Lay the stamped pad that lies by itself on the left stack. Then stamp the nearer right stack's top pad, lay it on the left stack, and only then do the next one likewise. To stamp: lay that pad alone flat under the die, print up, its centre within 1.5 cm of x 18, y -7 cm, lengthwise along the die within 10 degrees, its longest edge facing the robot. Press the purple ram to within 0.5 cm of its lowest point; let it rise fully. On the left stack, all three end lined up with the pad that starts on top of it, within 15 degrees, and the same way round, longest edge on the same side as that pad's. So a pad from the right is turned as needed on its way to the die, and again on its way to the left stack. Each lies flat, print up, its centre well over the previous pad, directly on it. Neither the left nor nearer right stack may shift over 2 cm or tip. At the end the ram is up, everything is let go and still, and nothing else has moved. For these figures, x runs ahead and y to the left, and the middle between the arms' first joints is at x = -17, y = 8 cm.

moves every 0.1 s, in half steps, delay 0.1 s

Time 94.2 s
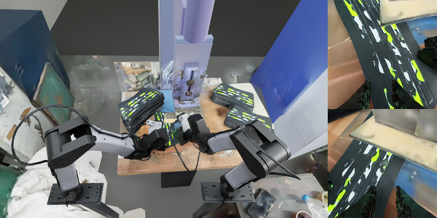C554 R515709365447566553579517559025 L500709357530570565595480477025

R500514484491498496500 L508524500496500507500
R502514485491498496500 L501524498496500507500
R502514485491498496500 L501524498496500507500
R502514485491498496500 L501524498496500507500
R502514485491498496500 L501524498496500507500
R501514483491498496500 L501524498496500507500
R502514485491498496500 L501524498496500507500
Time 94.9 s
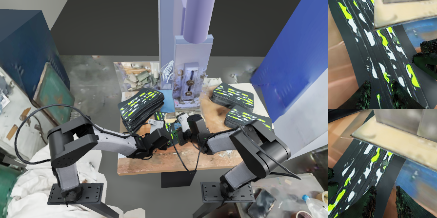C554 R515709365447566553579517558025 L501709358530570565595480478025

R502514485491498496500 L499524498496500507500
R501514483491498496500 L496524495496500507500
R502514485491498496500 L494522493496500507500
R502514485491498496500 L492522492495500505500
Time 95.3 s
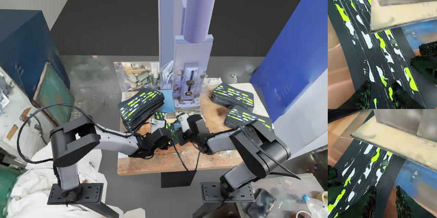C554 R515709365447566553579517558025 L502709358529570565596480478025

R502514485491498496500 L492522492495500505500
R501514483491498496500 L492522492495500505500
R501514483491498496500 L492510492495500505500
R502514485491498496500 L490500493495500505500
R502514485491498496500 L483500490495500505500
R502514485491498496500 L474500489497500505500
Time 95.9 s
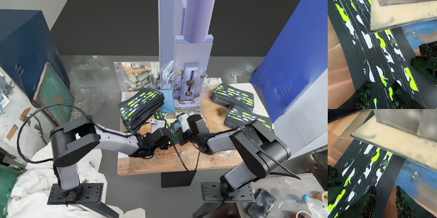C554 R515709365447566553579517558025 L502709358529570565596481478025

R501514483491498496500 L465500487
R502514485491498496500 L456500485
R502514485491498496500 L454500484
R502514485491498496500 L463500485
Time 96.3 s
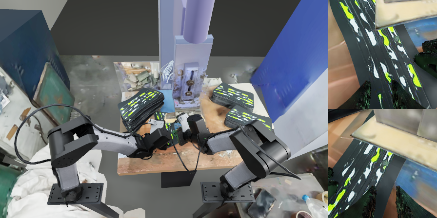C554 R515709365447566553579517558025 L500709357529571565596481478025

R502514485491498496500 L472502489
R502514485491498496500 L475504490
R502514485491498496500 L477508492
R501514483491498496500 L477512492
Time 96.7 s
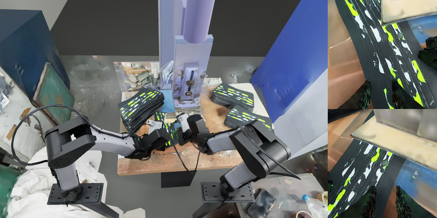C554 R515709365447566553579517558025 L499709357529571565596481478025

R501514483491498496500 L477518492
R502514485491498496500 L477524492
R502514485491498496500 L477524492
R502514485491498496500 L477524492497502505500
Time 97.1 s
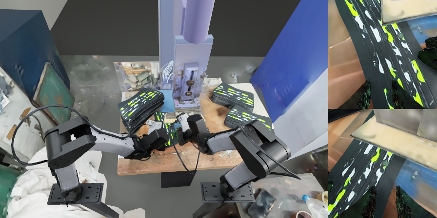C554 R515709365447566553579517558025 L499709357530570565595480478025

R502514485491498496500 L477524492495502505500
R502514485491498496500 L477524492495502505500
R502514485491498496500 L477524492496502507500
R502514485491498496500 L477524492496502507500
R501514483491498496500 L477524492496502507500
R502514485491498496500 L477524492496502507500
R502514485491498496500 L477524492496502507500
R502514485491498496500 L477524492495502505500
R502514485491498496500 L477524492495502505500
R502514485491498496500 L483510492496502507500
R502514485491498496500 L490494494496500509500
R502514485491498496500 L488490493497500511500
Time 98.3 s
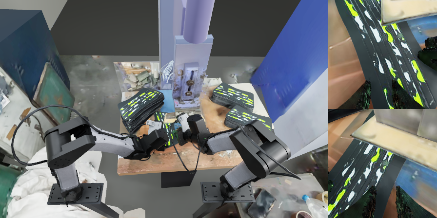C554 R515709365447566553579517558025 L499709357530570565595481477025

R502514485491498496500 L488488493497500511500
R502514485491498496500 L478490496499500511500
R502514485491498496500 L472492495501500512500
R502514485491498496500 L477488498504500507500
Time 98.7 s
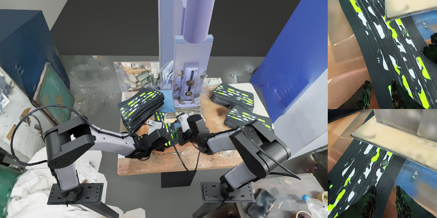C554 R515709365447566553579517558025 L497710356526573563596485478025

R502514485491498496500 L479490498504500507500
R502514485491498496500 L479494498504498507500
R502514485491498496500 L479500498504498507500
R501514483491498496500 L479504498504498507500
R502514485491498496500 L481510499504498507500
R502514485491498496500 L481516499504498507500
R502514485491498496500 L481518499504498507500
R502514485491498496500 L481518499504498507500
R502514485491498496500 L481518499504498507500
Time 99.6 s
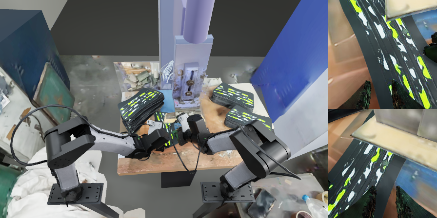C554 R515709365447566553579517558025 L497710356526573564596485477025

R502514485491498496500 L481518497504498505500
R502514485491498496500 L481518497502498506500
R502514485491498496500 L481518497502500508500
R502514485491498496500 L481518497502500508500
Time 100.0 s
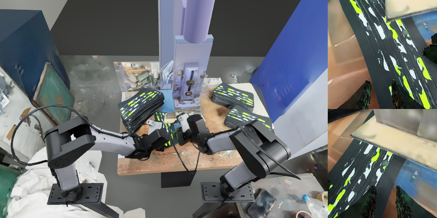C554 R515709365447566553579517558025 L497710356526572564596485478025

R502514485491498496500 L480518495502500508500
R502514485491498496500 L481518497502500508500
R502514485491498496500 L481518497502500508500
R502514485491498496500 L481518497502500508500
R502514485491498496500 L481518497502498506500
R502514485491498496500 L480518495502498506500
R502514485491498496500 L480518495500498508500
R502514485491498496500 L480518495500500508500
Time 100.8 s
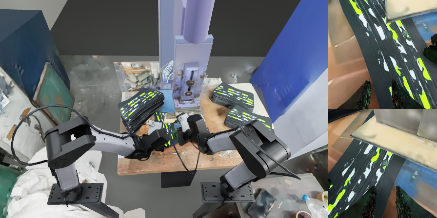C554 R515709365447566553579517558025 L497710356526572565596485477025

R502514485491498496500 L480518495500500508500
R502514485491498496500 L486518496500500508500
R502514485491498496500 L491518498500498508500
R502514485491498496500 L498518499498498509500
R502514485491498496500 L502518499498500507500
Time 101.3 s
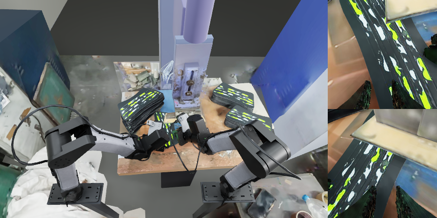C554 R515709365447566553579517558025 L497710357526571565596486477025

R502514485491498496500 L506516500498500507500
R502514485491498496500 L510518499495500505500
R502514485491498496500 L515518500495500505500
R502514485491498496500 L521516500
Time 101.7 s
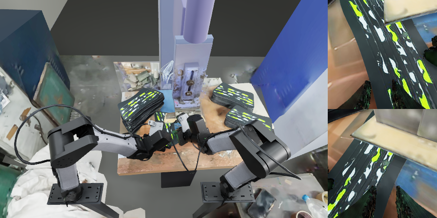C554 R515709365447566553579517558025 L498710357523571567597489478025

R502514485491498496500 L520516499494502500500
R502514485491498496500 L520514499495502495500
R501514483491498496500 L520514497494504493500
R501514483491498496500 L520514497493504491500
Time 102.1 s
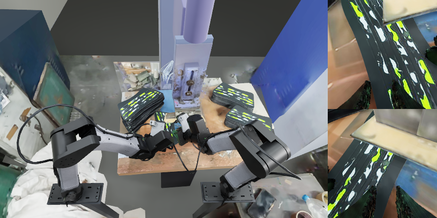C554 R515709365447566553579517558025 L498710357520571568597493478025

R502514485491498496500 L520514499493504491500
R501514483491498496500 L520514497493504491500
R501514483491498496500 L522514496493504491500
R501514483491498496500 L522514496493504491500
R504514476491496496500 L523514487493502491500
R505514467491496496500 L526514480493500490500
R510514460491494496500 L526514474493498490500
R512514453489492497500 L528514467491498490500
R511514451489492497500 L531514460491498490500
R509514452489492497500 L531512454489500491500
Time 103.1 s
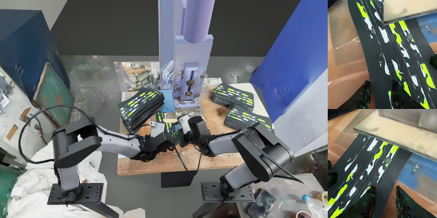C554 R516709362447566553579517559025 L498710357519569570598493481025

R509514450489490497500 L530512452489500489500
R507514450491490496500 L530512450487500489500
R507514450491488496500 L529512455487500489500
R506514453491488496500 L528512457487500491500
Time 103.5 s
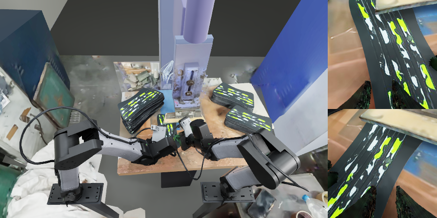C554 R518709359446566552579517559025 L500710353518569570598491483025

R505514457491488496500 L527512461487500491500
R503514458491488496500 L527512461487500491500
R503514458491488496500 L526512460487500491500
R502514456489488497500 L526512460487502491500
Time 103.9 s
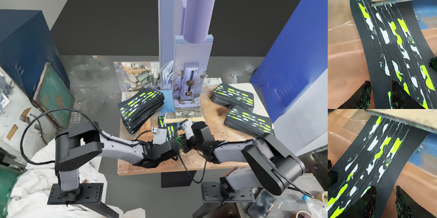C554 R519709356446566552578517560025 L501710350517569571598491485025

R502514462489488497500 L525512464487502491500
R501514466491490496500 L523512471487502491500
R500514471491490496500 L522512475487504491500
R498514471491490498500 L523512477488504493500
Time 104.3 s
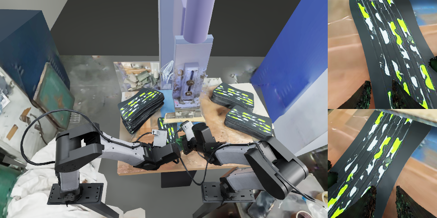C554 R519709354445566551578517561025 L501710348517569571598490486025

R498514471491490496500 L523512477488504493500
R498514471491490496500 L523512477490504493500
R498514471491490496500 L523512477489504491500
R498514471491490496500 L523512477490504493500
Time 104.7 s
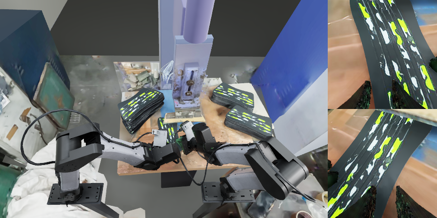C554 R519709354445566551578517561025 L501710348517569571599490486025

R504514468491482496500 L530512465489498491500
R509514464491476496500 L539512452489492491500
R512514459491470498500 L547512443489488491500
R513514457489468499500 L550510440489486489500
R511514457491466496500 L551510444486484485500
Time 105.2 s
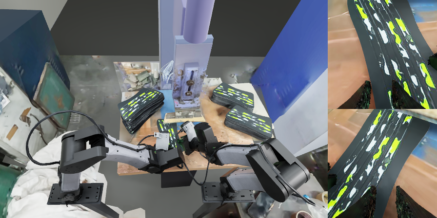C554 R520709353443566548574517565025 L504710345512568572599492491025

R511514457491464496500 L548510449487482483500
R511514457491462496500 L545510454487476483500
R511514457489458497500 L546510458487472483500
R509514458487456497500 L545510460489470482500
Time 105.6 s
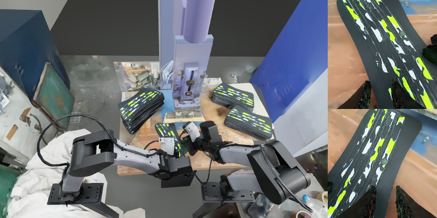C554 R523709352437566541565515575025 L508710340504568573600492501025

R507514457487456497500 L544510463489468482500
R503512458487464497500 L535510468489476482500
R505514459489468497500 L533510470491476482500
R505514459487468497500 L534510472490476480500
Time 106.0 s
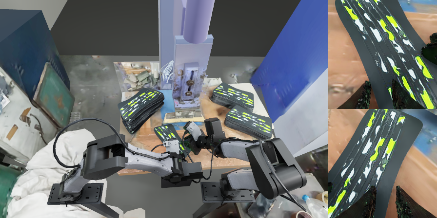C554 R524709351433567532554514583025 L511710337496568573599491513025

R505514459485468498500 L534512474491476484500
R508514460485468498500 L533510478493474483500
R510514460484468496500 L534510480496472485500
R510514460484472496500 L531510483496474485500
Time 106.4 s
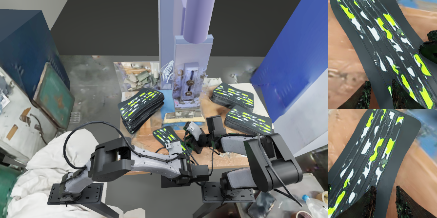C554 R524709351429566524543514589025 L514710335489570571597491524025

R508514460484480496500 L525510487498482484500
R508514460484486496500 L520510490498488484500
R506514463483490499500 L519510493498492486500
R506512463481494499500 L517512493499494488500
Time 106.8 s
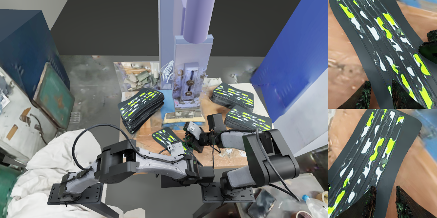C554 R525709351428567520537512592025 L515710334486570570595490529025

R506512463481496499500 L517512493499494488500
R506512463481496497500 L517512493499494488500
R506512463481496497500 L517512493497496488500
R506514463481496497500 L517512493497496490500
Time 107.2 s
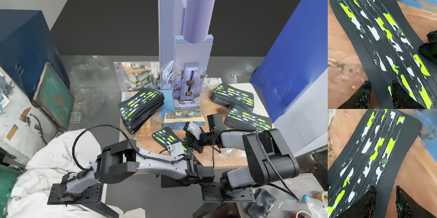C554 R525709351428567520536512592025 L515710334486570570595489530025

R510508476481496497500 L507504490497496490500
R513504488481496497500 L497496488497496490500
R515492496481496497500 L494470485497496490509
R516480500485496498500 L491446482497496490509
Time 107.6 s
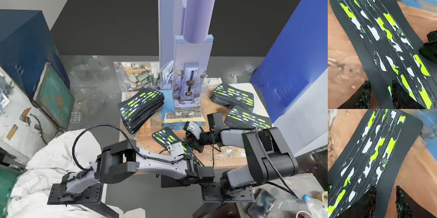C554 R525709351428567516535515592025 L515710334486570570595488530027

R517458501489500497508 L483442492496508493511
R515434508496502499508 L473438507496520495507
R511438516504516499506 L463442539499534496510
R506444523512530497500 L470452564499544496507
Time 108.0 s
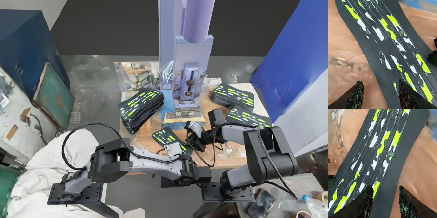C554 R526706348429570509536525590032 L511706333492572569597488523044

R507462525510530497500 L486462562500536494500
R507480519505540496500 L500464558502542493500
R507484525507546496500 L509466547502550493500
R503478526513554494500 L502466543500558494500
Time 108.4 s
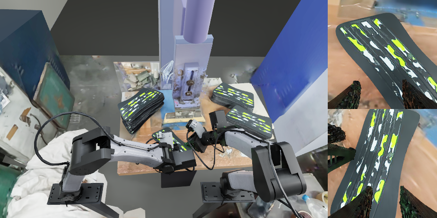C554 R527704346432572516548527583033 L505706342501573568599490509047

R504468536517560495500 L505460548500560492500
R505466542517564495506 L509456554501560489506
R508466543516568498506 L513458548503562489506
R509466541516570498505 L516460541504564491505
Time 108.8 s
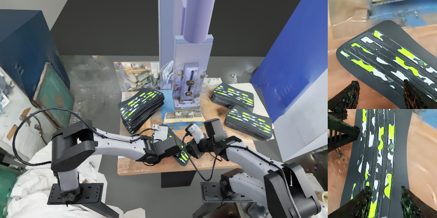C554 R527706342444577530569524569038 L500706350518577562598492481052

R511464539516572498500 L515458537503566489500
R511462539518574499500 L515456533503566489500
R514464536516576500500 L515454531505568488500
R519466530515578500500 L518456526505568488500
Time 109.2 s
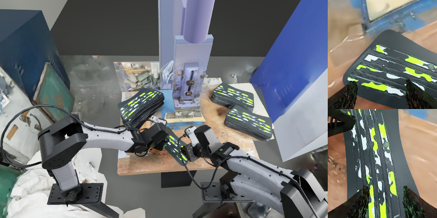C554 R525705341455579541582519553040 L498706355530579553591492459054

R520464528515578500500 L516458520504568486500
R518460526517578501505 L517458516504568486505
R512452528519578503505 L518456512504568486505
R506444528520578505505 L522454506504570486500
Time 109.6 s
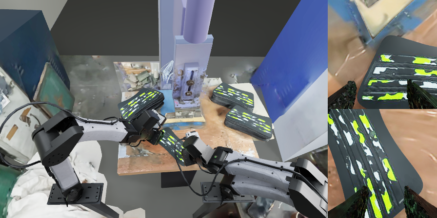C554 R527707337473582550595513529043 L496707360543581540577491437057

R503444526521578507500 L526452503504570486500
R502446514521578507508 L530472502507554488500
R502448506521572509507 L527498499505540488500
R503450510521558509500 L521514494502526491500
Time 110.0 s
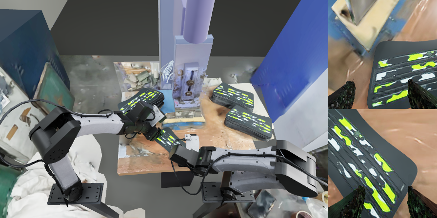C554 R526706334496583556600507497052 L497705361554580526556489418058

R507454509521558507507 L518504499502516491500
R505456505520558505507 L518486503505510488500
R498458509518544505500 L516478506505508488500
R500468516518532505500 L514478506505506488500
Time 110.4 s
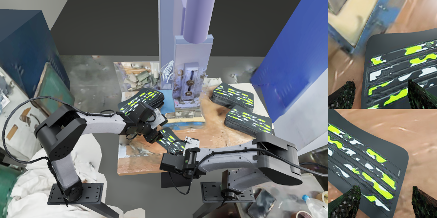C554 R527706332509582557597506476058 L497708360555581523552489415058

R504474524518520505500 L514480506505504488500
R501480525518512503500 L514480506505504488500
R496482524518508503500 L512480507503504489500
R496488524518506503500 L512482505503504489500
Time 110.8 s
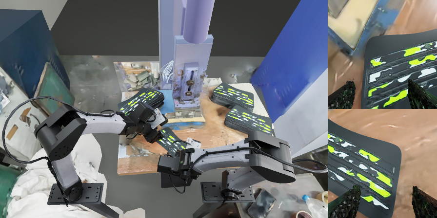C554 R528706331514581557594507467059 L497708361555580523551489415058

R494492524516506504500 L512482505504504491500
R492490525516504504500 L512482505504504491500
R490484525516502506500 L512482505504504491500
R490480525516502506500 L512482505504504491500
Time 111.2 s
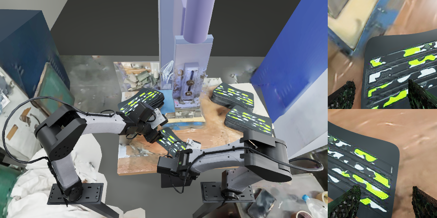C554 R528708331515581557594506466059 L498708361555580523551489415058

R492478525516502504500 L512482505504504491500
R492476525516502504500 L510482506504504491500
R492476525516502504500 L508484506502502493500
R492476525516502504500 L505488505503500495500
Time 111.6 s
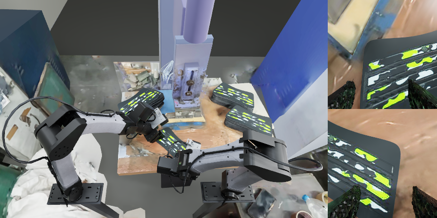C554 R528708331515581557594507466059 L498707361557579522550488414058

R492476525516502504500 L505490503
R492476525516502504500 L505490503
R491478521514502504500 L502490501
R492480517512502505500 L502492501
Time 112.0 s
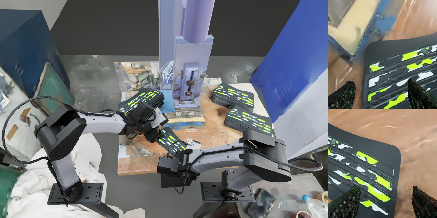C554 R528708332515579559594507466059 L499707361558578523550488414058

R491484513507502504500 L502492501
R491486511505502505500 L502492501
R490488509505502505500 L502492501
R490488509504502505500 L502492501
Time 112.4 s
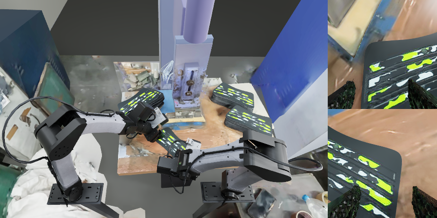C554 R528707333516578561594508466059 L499707361558578523550488414058

R492488508504502505500 L502492499
R491488507504502505500 L502492499
R491488507504502505500 L502492499
R491488507504502505500 L500494500
R491488507504502505500 L500494500
R491488507504502505500 L500494500
R491490507504500505500 L500494500
R491490507 L500494500
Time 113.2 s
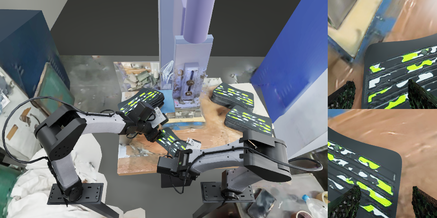C554 R528707333516577561594508466059 L499707361558578523550489414058

R491490505 L500494500
R493492504 L500494500
R493494504 L500494500
R493494504 L500494500
R493500504 L501502502499502498500
R495508504501502504500 L501510504
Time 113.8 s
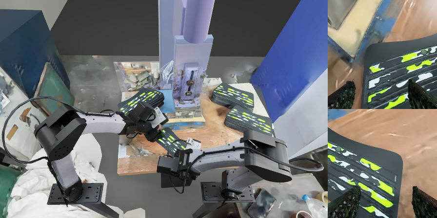C554 R528706334515577562593509466059 L499706361559578523549488414058

R495512504 L501516504
R499514502 L501522504
R502518501 L500528500
R506520500 L498532499
